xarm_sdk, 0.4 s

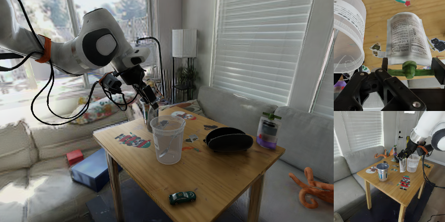R 554 70 162, 44 -13 -89, 27 96 -1, 66. Camera 132 -453 413, 64 67 -39, 72 -70 -2
arm.set_servo_cartesian([553.6, 69.8, 161.6, -179.3, 27.6, 164.8])
arm.set_gripper_position(637)

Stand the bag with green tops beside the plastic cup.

arm.set_servo_cartesian([517.4, 73.2, 118.0, -179.9, 29.8, 164.7])
arm.set_gripper_position(252)
